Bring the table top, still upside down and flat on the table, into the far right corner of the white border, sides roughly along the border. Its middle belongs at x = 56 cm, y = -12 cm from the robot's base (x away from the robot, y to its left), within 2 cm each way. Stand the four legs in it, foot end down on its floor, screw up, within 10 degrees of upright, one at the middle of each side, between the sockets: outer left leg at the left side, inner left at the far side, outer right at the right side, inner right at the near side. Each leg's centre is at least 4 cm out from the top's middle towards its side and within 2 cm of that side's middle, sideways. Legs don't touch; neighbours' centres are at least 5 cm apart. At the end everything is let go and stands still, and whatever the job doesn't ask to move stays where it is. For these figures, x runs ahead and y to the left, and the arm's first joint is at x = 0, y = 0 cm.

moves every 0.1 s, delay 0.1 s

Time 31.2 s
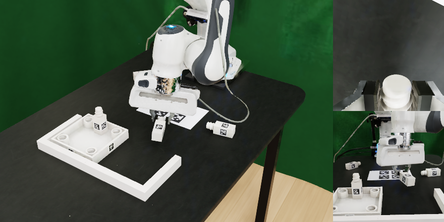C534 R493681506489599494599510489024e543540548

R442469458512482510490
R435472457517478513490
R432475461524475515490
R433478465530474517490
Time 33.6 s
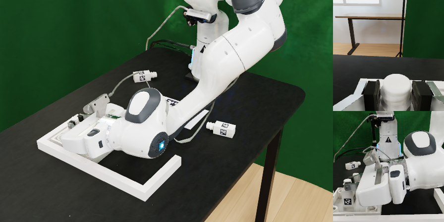C534 R435670489417512554555498584024e563603519

R500506497
R500511497
R500513498
R500513499
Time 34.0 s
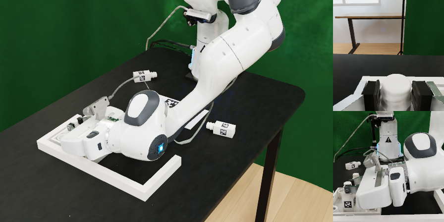C534 R435672488417513554555500584024e561603519

R500509500e493498498
R500505500e495497499
R501502500
R501502501
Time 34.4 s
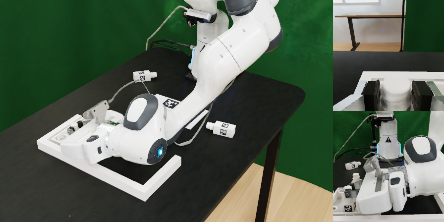C534 R434674488417513554555500584024e560604518

R502502501
R502502501
R502502501
R502502501
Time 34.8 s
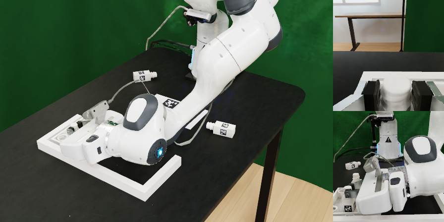C534 R434674488417513554555500584024e560603518

R502502501
R501502501
R501502501
R501502501
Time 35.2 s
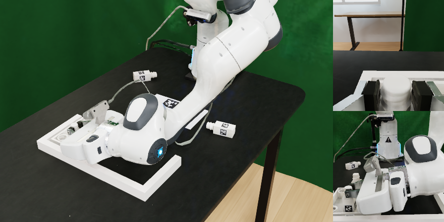C534 R435674488417513555555500583024e559603518

R501502501
R501502501500500499536
R501502501500500499536
R500501501500500499528
R498497501500500500508
R497495501
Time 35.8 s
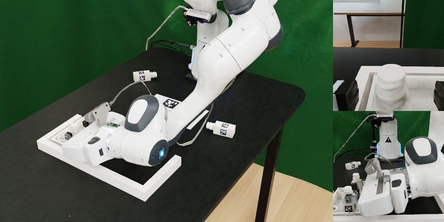C534 R436676488417514555555499583059e559603518

R497495500
R497495500
R502493497
R507493495
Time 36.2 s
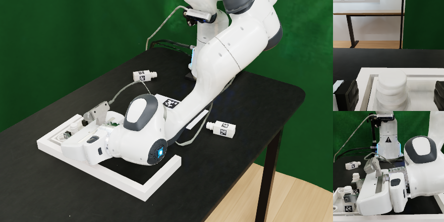C534 R435675488418514555555500583059e559602518

R516490490
R525486485
R534485485498500495500
R539486487495501488500
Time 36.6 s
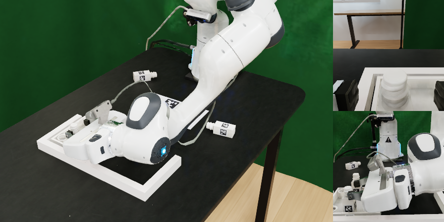C534 R438673485417515554555501583059e561599519

R545490495490502479500
R549493503486503471500
R557497509481502464500e495406527
R563499512478501459500e486396536
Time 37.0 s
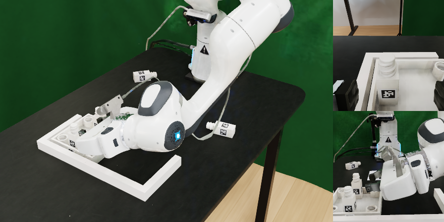C534 R451669482423537552556500583059e563584523

R570501517476499456500
R575500520475498455500
R580500523475497455500
R583500526475497456500
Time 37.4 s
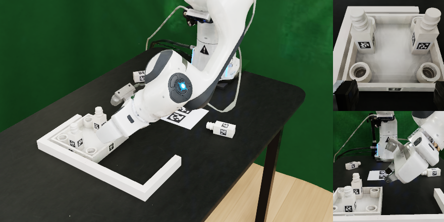C534 R466670484442570541556498583059e559561532

R586501529475496458500
R585500531475495459500
R585500535477494463500
R584500538478493466500
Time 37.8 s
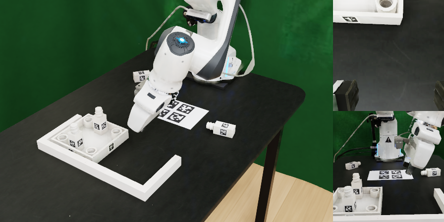C534 R494671491480596517551496586059e547539551

R581502541481493471500
R577505542484493475500
R570509542487494481500
R563513541490494486500
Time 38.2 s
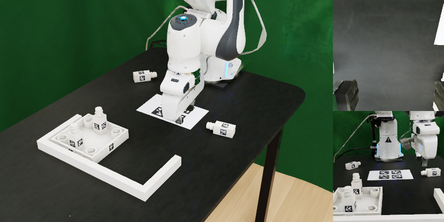C534 R517672499507600500546497589059e541531563

R552517536493495491500
R542519531495496494500
R529518524497497497500
R519518519498498499500
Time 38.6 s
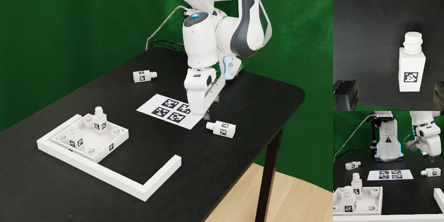C534 R538675509521597491541499591059e543530566

R507515513
R498514510
R493513508501500503500
R492512507502500503500
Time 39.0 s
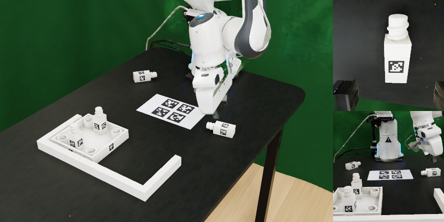C534 R541676510523597490540500591059e544530566

R492512507502500503500
R493512507502500503500
R494511506502500503500
R496508504
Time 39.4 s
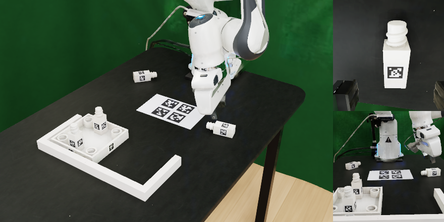C534 R540678512521597491540500591059e545530565

R499504501
R500501498
R501499496
R501498496
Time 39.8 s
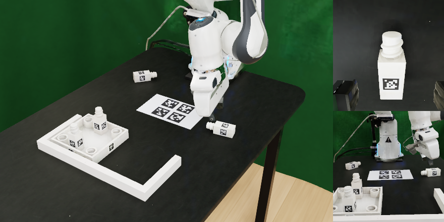C534 R539679513520598492540499591059e545531563

R501498497
hold
hold
hold
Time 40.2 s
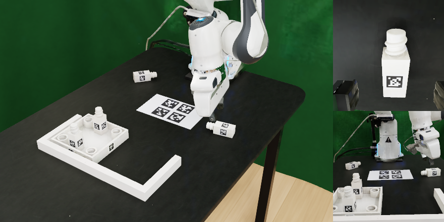C534 R539679512520598491540500591059e545531562

hold
R501507498
R502514496
R503524495
R503533495
R501535496
